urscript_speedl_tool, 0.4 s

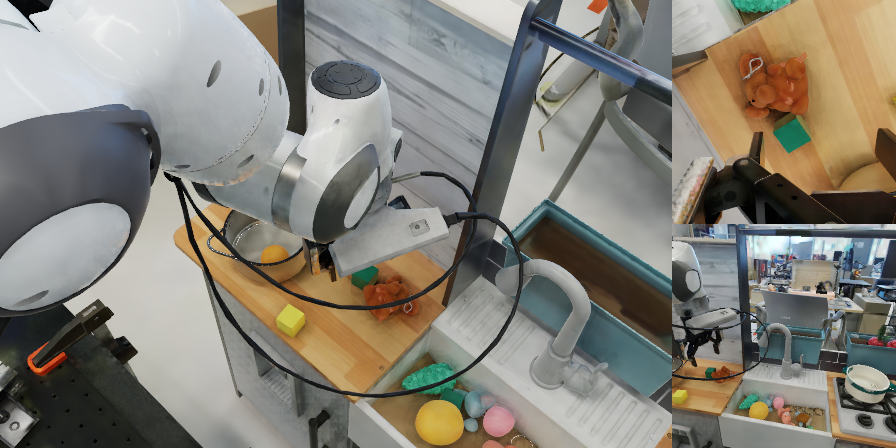R 34 819 529, 8 100 1, -92 8 -38, 82. Camera 1078, 0 81 59, 100 0 0

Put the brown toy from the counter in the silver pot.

speedl(in_tool([0.019, -0.019, 0.008, 0.02, -0.02, 0.00]), a=5)
rq_move(19)
